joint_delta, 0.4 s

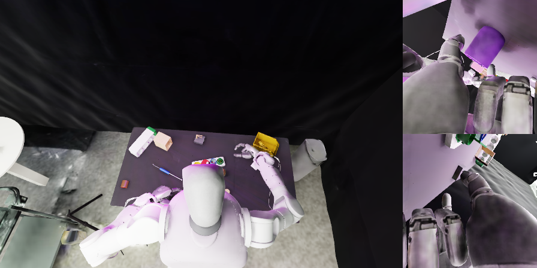R joints 36 -47 49 73 -79 14 7, 505 -197 77, 2 82 -57, -96 18 22, 36, tips -46 -73 199, -45 -119 199, -25 -78 97, -4 -80 91, 14 -84 82. L joints -35 -60 80 112 -114 -13 24, 189 170 37, -15 -69 -71, 98 -21 0, 63, tips -50 67 196, -50 142 196, -22 83 95, -3 85 90, 15 90 78. Camera -93 -1 1357, 50 3 -87, 4 -100 -1

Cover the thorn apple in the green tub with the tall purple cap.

R500500500500500500500503t500499500i500500500r500500500l500500500 L505500495496500498500499t500501500i500499500
